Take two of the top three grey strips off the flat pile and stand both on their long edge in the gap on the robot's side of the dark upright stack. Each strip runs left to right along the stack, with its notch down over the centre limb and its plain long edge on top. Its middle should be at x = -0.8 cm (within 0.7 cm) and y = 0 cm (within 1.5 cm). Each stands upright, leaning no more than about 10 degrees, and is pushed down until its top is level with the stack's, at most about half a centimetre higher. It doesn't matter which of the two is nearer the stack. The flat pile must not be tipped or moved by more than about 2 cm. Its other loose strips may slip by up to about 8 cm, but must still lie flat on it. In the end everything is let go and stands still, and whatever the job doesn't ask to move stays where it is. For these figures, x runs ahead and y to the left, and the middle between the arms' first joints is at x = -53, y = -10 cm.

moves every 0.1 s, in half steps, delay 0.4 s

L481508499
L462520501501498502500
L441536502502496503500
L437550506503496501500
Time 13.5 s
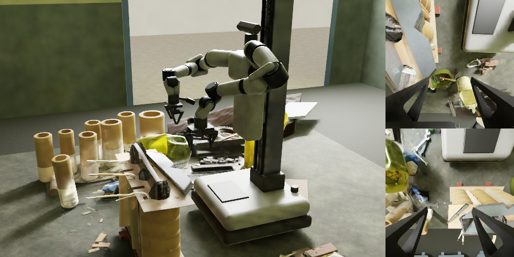C519 R476669764501600500529500404089e515610838 L506669672501600497594500535089e572582641

L431564505503494501500
L429568509503494501500
L434572510503496501500e440560520
L440572511505498501500e447558524
L450562513
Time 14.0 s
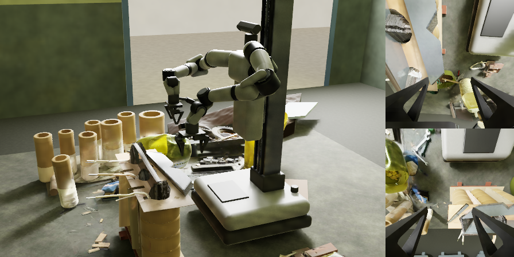C519 R476669764501600500529500404089e515610838 L492677670498600497592503539089e564590642

L463560512
L479544512
L490530510
L493514508
L493508508
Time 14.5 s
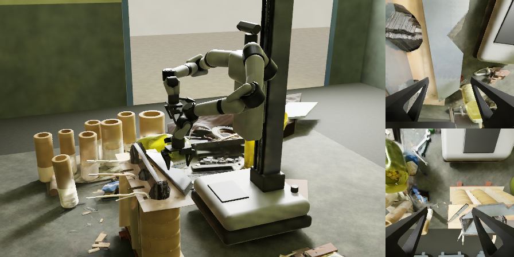C519 R476669764501600500529500404089e515610838 L480693669499600498591502542089e553602645

L496504505
L496504505
L496504505
L496502505
L496502505
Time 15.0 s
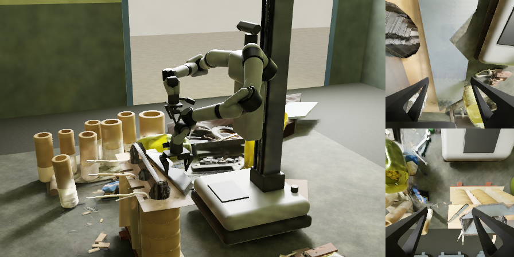C519 R476669764501600500529500404089e515610838 L479696670499600499591501542089e551606647

L497502502
hold
hold
hold
hold
L500504500
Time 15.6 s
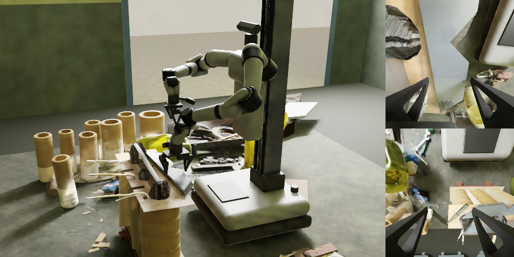C519 R476669764501600500529500404089e515610838 L478697671498600499591502541089e551606647

L500508500
L501510502
L501508502
hold
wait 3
L500500500500500500471
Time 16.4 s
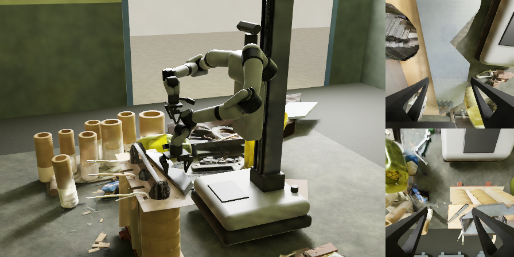C519 R476669764501600500529500404089e515610838 L479698670498600499591502541089e551607647

L500500500500498500471
L500500500500500500482
L501500502500500500490
L501500502500500500490
L501500502500500500490
hold
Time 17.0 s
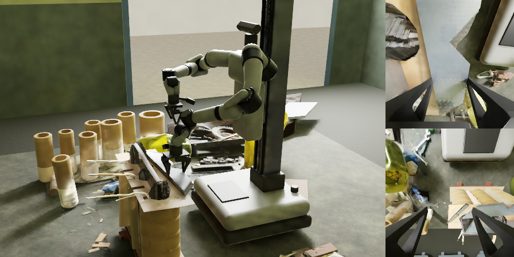C519 R476669764501600500529500404089e515610838 L478698670498600499591502541070e551607647

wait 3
R496498484499508498460 L503496501
R492496470498516497460 L503492501
R487490452497524495460e478504478 L503482501497500506490
R483484443497528495472e472498475 L503476498494500513490
R471474434496534498488 L504470495491500521490
R470470423494538497500 L504468491490500527490
R476478414493542492500 L501464490487500533490
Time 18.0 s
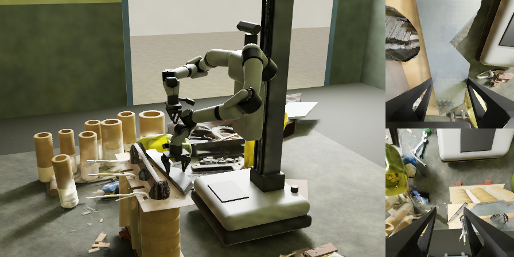C519 R476669759505600500520499402039e513613835 L478697672496600499591505541070e552607646

R476478406492544491500e459512445 L498462488484500537490
R471474401494548490500e453502437 L489460485482502540490
R462466397494550494500 L482460485481502543490
R463470392492550493500 L476462482480502546490
R474480390491550489500 L471464482479502549490
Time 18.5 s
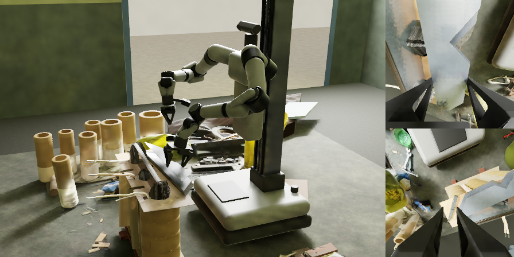C519 R471665740511599493484495401026e506618824 L476688671469595489586533538070e559606644

R476486394493550488500e461494416 L468466481479502551490
R474484395494550490500e462482413 L464466481480502553490
R468482396493548495500 L467472487481504552490
R471486397493546495500 L471480486479504549490
R480494405493540492500e481484414 L476490486480502546490
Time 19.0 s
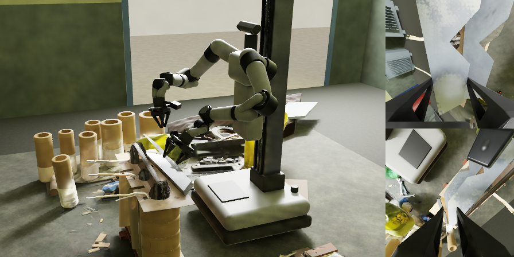C519 R463661715515597483440495420026e496621806 L470679667434570475565571527070e566611643

R483494410493538492500e483474418 L474490494483502547490
R480488424494534494500 L476492495485502543490e522578534
R482488432494530497500 L477494497487504537490e537592544
R490500446495522496500 L486502499490502531490
R491508459496518498500e499484462 L493512504492502523490
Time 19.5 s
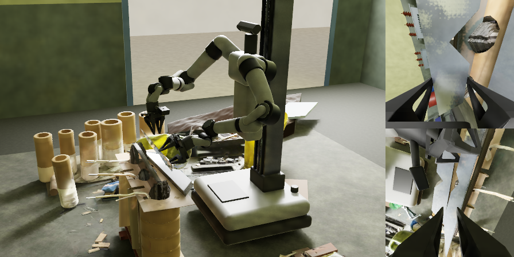C519 R456660692514595473413498450026e491619785 L463674663411530467529595510070e571623647

R492516477497510499500e498486480 L495506503496502516490
R495520491 L494498501498500513490e520542535
R498524497 L494492501498500508490e516530528
R501528497 L496496500
R502524499
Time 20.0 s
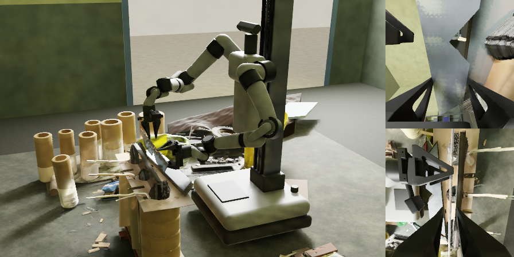C519 R453661681511594468406500467026e490617773 L459675662405505468505600501070e577640656

R500518500 L496496500
R499508498e499494498 L496494500e514518517
R499504498e497492499 L496494500e514518517
hold
R496496498 L503508505
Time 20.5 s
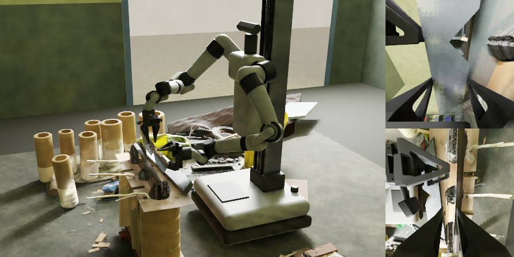C519 R453665681511594467405500468026e490618772 L459674662405500467500600499070e579646661

L501504497
L500502496
L500498493
hold
hold
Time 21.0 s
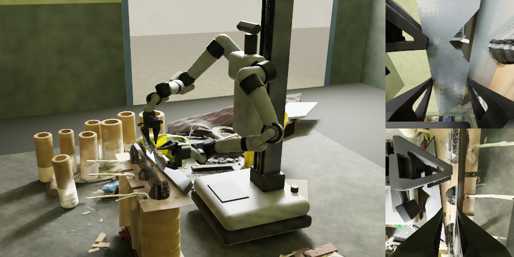C519 R453667681511594468405500468026e490617772 L458673663405500468500600499070e580647662

hold
L498496501
L498496501
hold
hold
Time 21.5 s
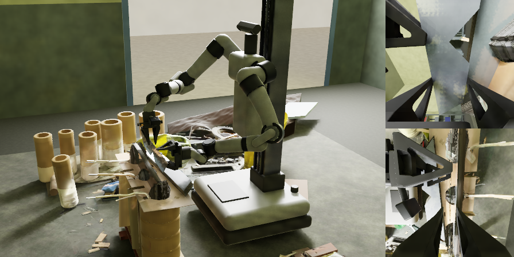C519 R453667681511594468405499468026e490617772 L458674662405500468500600499070e581647662

hold
R500500500500502500474
R500500500500502500474
R501500502500500500488
hold
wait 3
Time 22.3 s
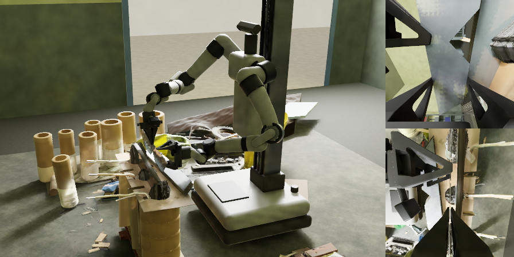C519 R453667680510594467405499468003e490617772 L458673662405500468500600499070e581647662

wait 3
L500500500500500500520
L500500500500500500520
L500502500500500500516
L502504499
L502504499
hold
hold
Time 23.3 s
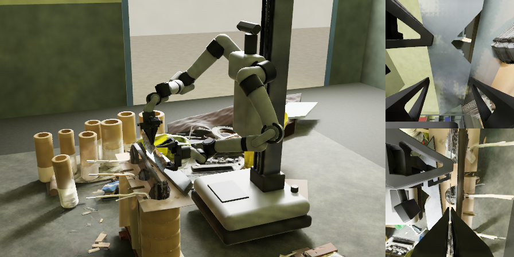C519 R453667681510594467405499468004e490617772 L458673662405499468499600499088e581647662

L508502502
L516502504
R499506498 L534502511
R497512499499502503497 L548504512e555514519
R493522500499502505497 L557500511e568514523
R490530499497502511497 L564510512
R490538499497500511497 L560508516504502495500
R489538497495500512497 L557502507
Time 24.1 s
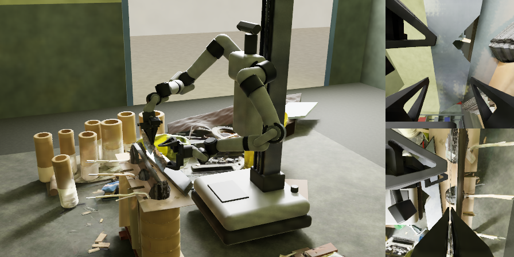C519 R453667680510594467405499468004e491618772 L463671664405497468498600499088e585647662

R485536497497500511497 L541498499e549502518
R483534498497502511497 L532500500e545512530
R486530499500502507497 L520510507
R491526496 L508510509
R492518493 L502504503
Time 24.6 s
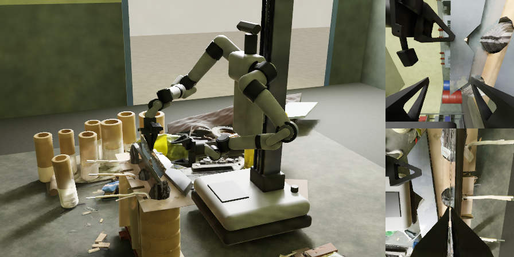C519 R451675679502593464406490468004e492623773 L475669665405498469498600499088e597647664

R493516495 Le513516527
R494512497 L499504503e514518533
R494512497 L503508501
R494508497 L501504502
R494506497
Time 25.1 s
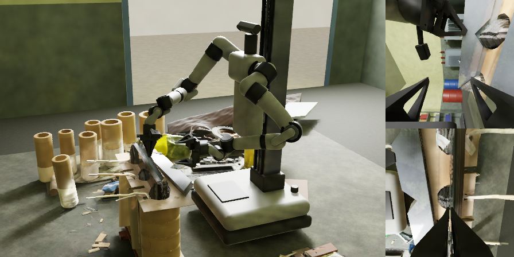C519 R449682680500594465406488469004e494626772 L477670666405499469499600499088e602648667

R494502497 Le509512525
R494500497 Le509512525
R494498497
R494496497
R494496497
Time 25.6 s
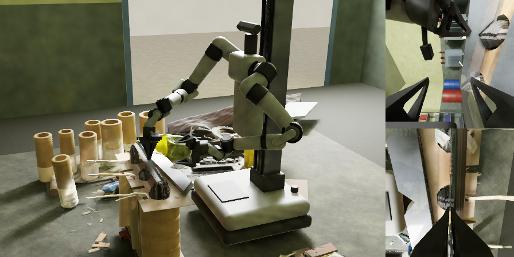C519 R449685680500594465406488469004e494626772 L477670666405500469500600500088e603650671

R494498497
R495496496
R495494496
R495496496
R496498498
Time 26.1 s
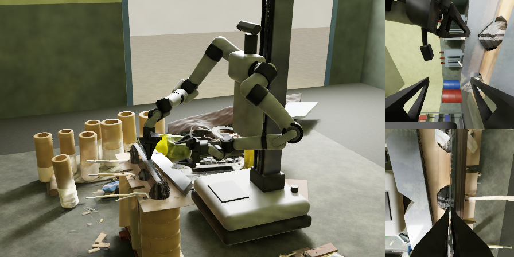C519 R449685680500594465406488469004e494627772 L478670666405500468500600500088e604651673

R495496496
R495496496
R496496498
R495494496
R495496499
R495498499499500503514
R496496498499500503506
R495498499499500503505
R491496496
R493496495
R493494495
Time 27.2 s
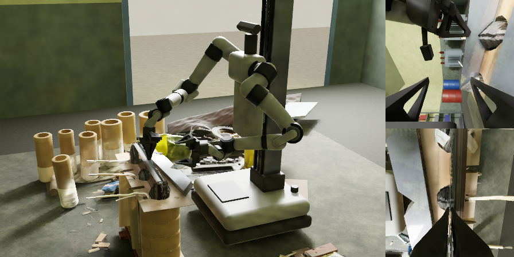C519 R450685680501594465406489468008e494627772 L478670666405500468500600500088e604651673

R493494495
R493494495
R493496495
R493496495
R493494495
R493494495
R493494495
R493496495
R493496495
R493494495
R493494495
R493494495
R493496495
R493486495499500503533
R493476495498500501533
R487454501499500503523
R500500500500500500508
R500500500
